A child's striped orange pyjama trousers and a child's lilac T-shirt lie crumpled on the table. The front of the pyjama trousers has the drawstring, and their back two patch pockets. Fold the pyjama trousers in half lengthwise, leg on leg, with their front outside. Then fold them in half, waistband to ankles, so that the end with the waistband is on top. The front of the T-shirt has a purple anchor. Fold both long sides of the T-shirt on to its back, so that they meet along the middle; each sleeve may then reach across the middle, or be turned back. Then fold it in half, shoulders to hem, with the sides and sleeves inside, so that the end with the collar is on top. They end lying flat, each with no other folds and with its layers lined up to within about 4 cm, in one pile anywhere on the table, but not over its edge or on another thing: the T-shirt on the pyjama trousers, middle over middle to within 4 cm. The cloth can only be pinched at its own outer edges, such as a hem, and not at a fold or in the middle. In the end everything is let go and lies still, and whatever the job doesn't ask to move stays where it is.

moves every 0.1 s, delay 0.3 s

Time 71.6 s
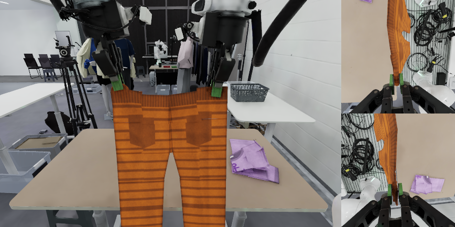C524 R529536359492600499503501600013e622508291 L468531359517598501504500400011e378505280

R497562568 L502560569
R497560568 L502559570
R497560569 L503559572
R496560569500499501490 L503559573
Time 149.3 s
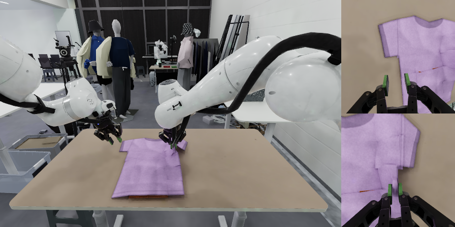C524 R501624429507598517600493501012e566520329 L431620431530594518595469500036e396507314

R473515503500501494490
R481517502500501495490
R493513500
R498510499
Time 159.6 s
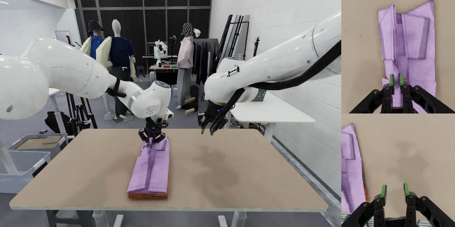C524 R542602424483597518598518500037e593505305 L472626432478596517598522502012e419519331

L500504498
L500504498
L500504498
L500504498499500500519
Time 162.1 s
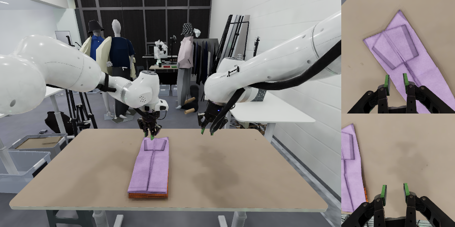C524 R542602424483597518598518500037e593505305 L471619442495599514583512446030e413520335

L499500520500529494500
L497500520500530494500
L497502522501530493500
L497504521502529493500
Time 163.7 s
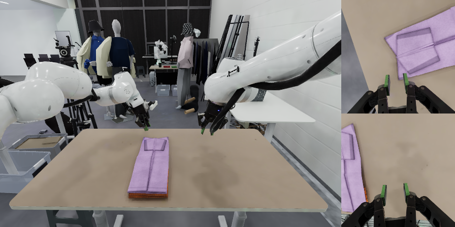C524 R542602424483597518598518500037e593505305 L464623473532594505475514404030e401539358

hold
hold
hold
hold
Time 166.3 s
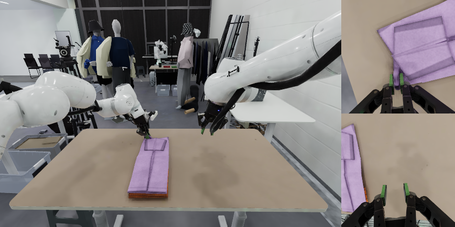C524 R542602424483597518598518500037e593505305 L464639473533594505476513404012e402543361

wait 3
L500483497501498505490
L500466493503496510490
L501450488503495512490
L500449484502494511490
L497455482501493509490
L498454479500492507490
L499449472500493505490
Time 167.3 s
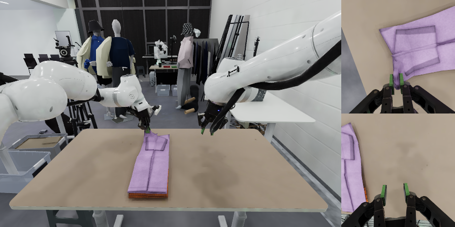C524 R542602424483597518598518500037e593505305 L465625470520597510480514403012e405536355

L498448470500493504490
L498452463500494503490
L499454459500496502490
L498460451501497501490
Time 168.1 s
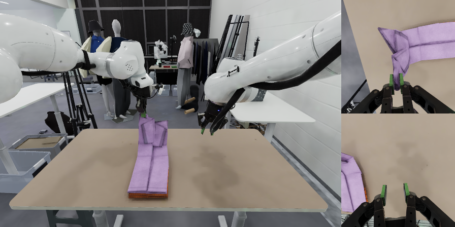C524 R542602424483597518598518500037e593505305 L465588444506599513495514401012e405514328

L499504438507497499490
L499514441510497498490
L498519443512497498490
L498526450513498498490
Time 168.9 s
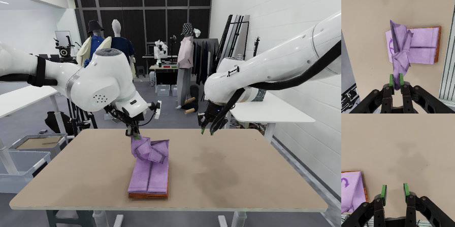C524 R542602424483597518598518500037e593505305 L465593396506593535502535406012e394505278

L497530475509498499490
L497526482508499499490
L499523485507498499490
L498521489506498498490
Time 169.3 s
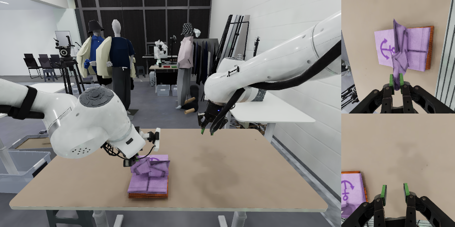C524 R542602424483597518598518500037e593505305 L466606383507587548504548412012e393508266

L498520490505498499490
L498510495503499499490
L497503499
L497499501
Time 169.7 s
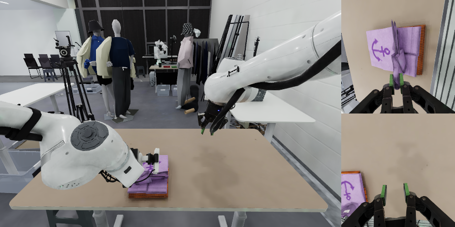C524 R542602424483597518598518500037e593505305 L466618375508582557506556418012e398510259

L499498501
hold
L499498501
L499498501
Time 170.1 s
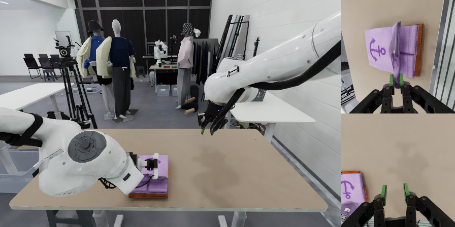C524 R542602424483597518598518500037e593505305 L465620374508581558507558419012e400511258

hold
hold
hold
hold
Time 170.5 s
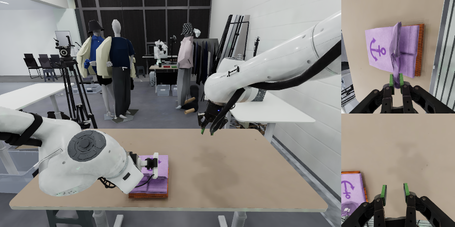C524 R542602424483597518598518500037e593505305 L465620374508581558507558419012e400511258

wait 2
L500500500500500500519
L500500500500500500519
L500500500500500500518
L500500500500500500510
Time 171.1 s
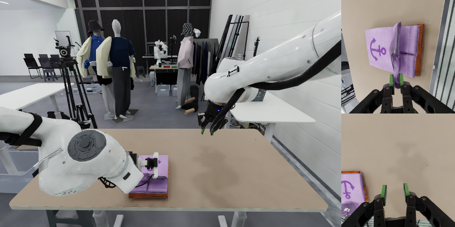C524 R542602424483597518598518500037e593505305 L465619374508581558507558419012e400511258

hold
hold
hold
hold
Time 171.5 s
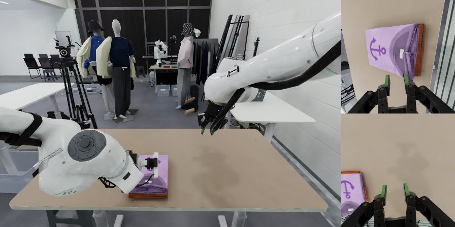C524 R542602424483597518598518500037e593505305 L465619374508581558507558419030e400511258

hold
hold
hold
hold
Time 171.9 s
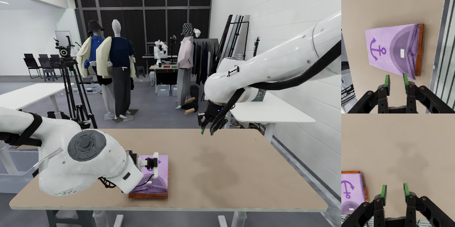C524 R542602424483597518598518500037e593505305 L465619374508581558507558419030e400511258

L497485495498500500506
L493470490496501500506
L485458501488502499500
L478459517482504498500
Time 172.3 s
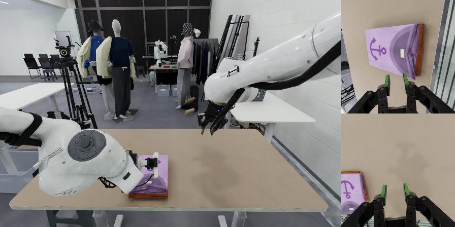C524 R542602424483597518598518500037e593505305 L465619374508581558507557418031e397511258

L474461533477505497500
L477463532477506497500
L479467526481505498500
L478472527486503498500
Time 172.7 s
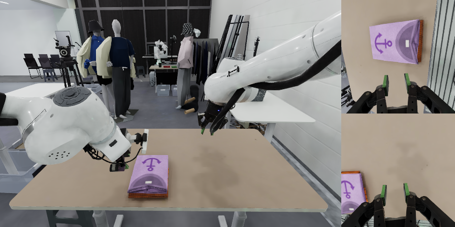C524 R542602424483597518598518500037e593505305 L457603378511590541505541409036e381510260

L489487516493502499500
L499497505
L503502499
hold
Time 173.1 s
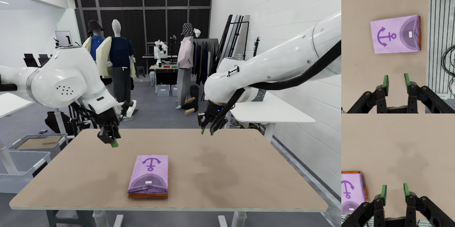C524 R542602424483597518598518500037e593505305 L448590388517597517501518402036e378507272

L498500503
L498500502
hold
hold
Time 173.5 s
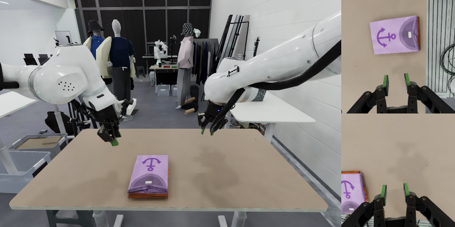C524 R542602424483597518598518500037e593505305 L448590388517597516500516401036e378506274

hold
hold
hold
hold
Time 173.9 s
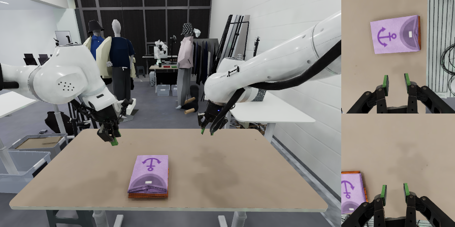C524 R542602424483597518598518500037e593505305 L448590389517597516500517401036e378506274

hold
hold
hold
hold
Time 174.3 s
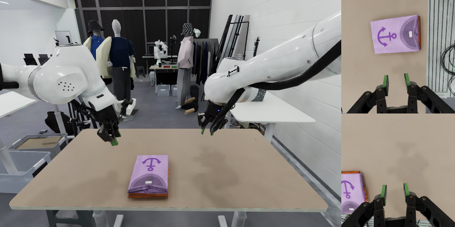C524 R542602424483597518598518500037e593505305 L448590389517597516500517401036e378506274

hold
hold
hold
hold
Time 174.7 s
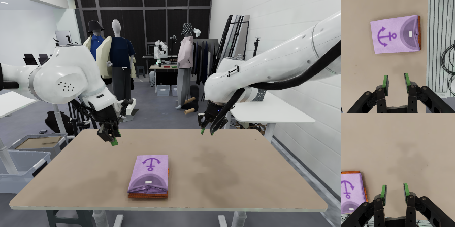C524 R542602424483597518598518500037e593505305 L448590389517597517500517401036e378506274

done
